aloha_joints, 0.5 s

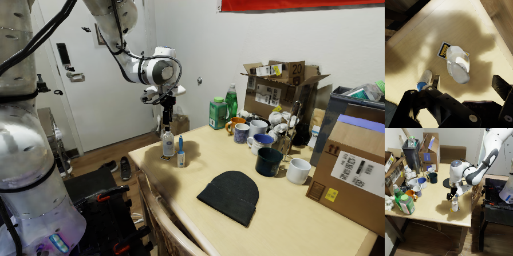R joints 7 12 18 -130 -6 142 65, 485 230 159, 0 1 -100, 59 80 1, 84. Camera 108 -485 579, 52 72 -47, 82 -58 2
[0.130, 0.210, 0.307, -2.272, -0.111, 2.480, 1.140, 0.99]

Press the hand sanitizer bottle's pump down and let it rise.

[0.126, -0.004, 0.326, -2.288, -0.002, 2.295, 1.068, 0.99]
